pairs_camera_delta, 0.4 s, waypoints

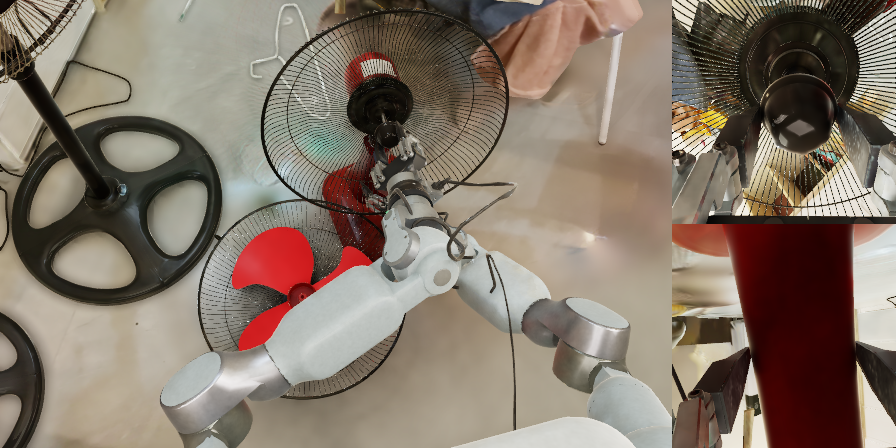R 84 -105 1479, -49 -58 65, -86 47 -22, 68. L 90 -152 1148, -12 -70 70, -64 60 48, 46. Camera 1433, 0 -41 -91

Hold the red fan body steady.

R: position x=+0 y=+0 z=+0 rotation rx=+0.1 ry=-0.2 rz=-0.1 grip=-42 | L: position x=-1 y=-5 z=+9 rotation rx=-0.3 ry=+0.1 rz=+0.0 grip=-45
